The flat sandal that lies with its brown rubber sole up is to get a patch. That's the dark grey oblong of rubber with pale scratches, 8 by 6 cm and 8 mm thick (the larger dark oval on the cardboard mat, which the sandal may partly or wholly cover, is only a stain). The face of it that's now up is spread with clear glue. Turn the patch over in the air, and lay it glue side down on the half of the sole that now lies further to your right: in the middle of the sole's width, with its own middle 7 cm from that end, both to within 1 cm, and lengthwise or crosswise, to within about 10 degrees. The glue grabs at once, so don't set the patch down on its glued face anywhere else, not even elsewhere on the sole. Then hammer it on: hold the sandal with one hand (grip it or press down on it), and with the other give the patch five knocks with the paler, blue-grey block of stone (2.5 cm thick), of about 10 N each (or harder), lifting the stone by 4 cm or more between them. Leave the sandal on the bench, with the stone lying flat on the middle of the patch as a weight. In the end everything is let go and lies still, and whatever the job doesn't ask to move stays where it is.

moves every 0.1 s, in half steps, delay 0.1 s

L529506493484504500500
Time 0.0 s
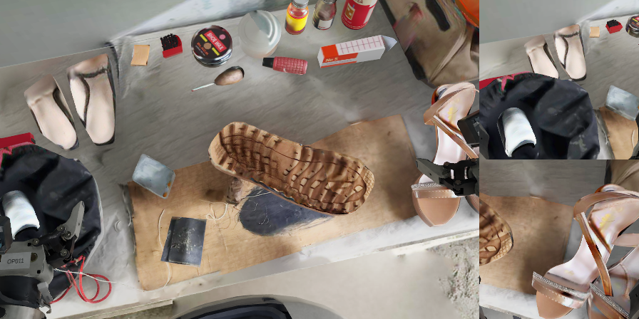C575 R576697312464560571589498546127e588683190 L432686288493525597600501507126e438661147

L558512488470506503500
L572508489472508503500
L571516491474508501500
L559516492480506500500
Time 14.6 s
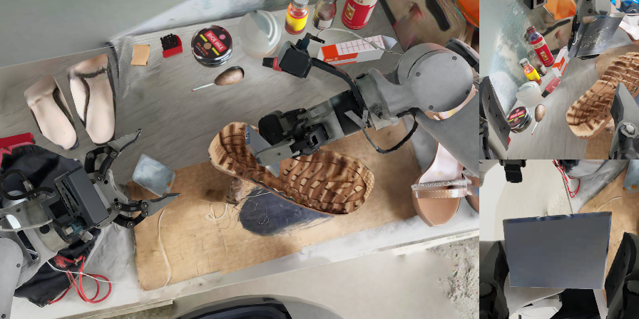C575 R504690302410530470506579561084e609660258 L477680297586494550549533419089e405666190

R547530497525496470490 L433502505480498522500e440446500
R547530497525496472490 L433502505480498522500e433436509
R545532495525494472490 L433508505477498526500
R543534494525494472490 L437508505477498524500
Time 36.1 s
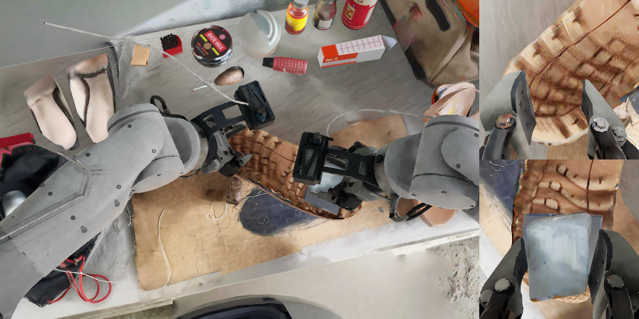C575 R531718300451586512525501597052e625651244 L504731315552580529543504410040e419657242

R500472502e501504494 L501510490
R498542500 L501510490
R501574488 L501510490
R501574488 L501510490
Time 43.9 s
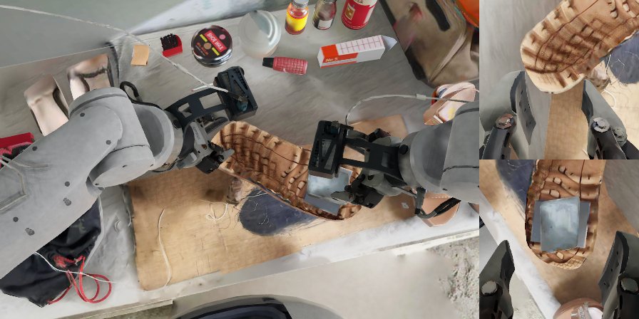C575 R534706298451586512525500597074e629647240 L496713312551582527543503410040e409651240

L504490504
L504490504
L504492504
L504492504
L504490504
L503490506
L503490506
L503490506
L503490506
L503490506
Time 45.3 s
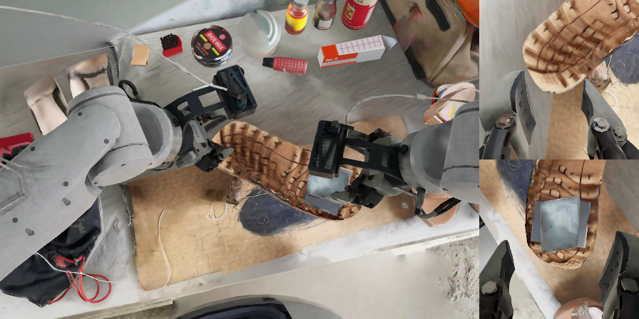C575 R535706298451586512525500597074e629647240 L496712313552581527543503410040e409652240

hold
hold
hold
hold
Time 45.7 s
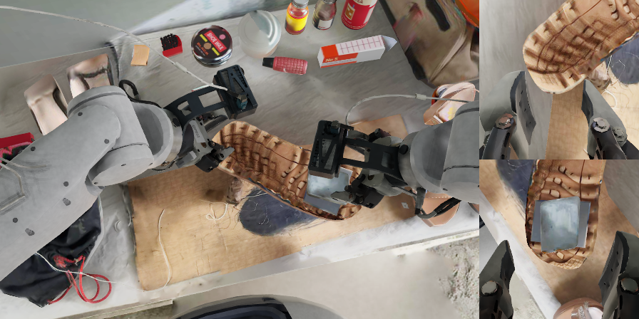C575 R535706298451586512525500597074e629647240 L496712313552581527543503410040e409652240

done
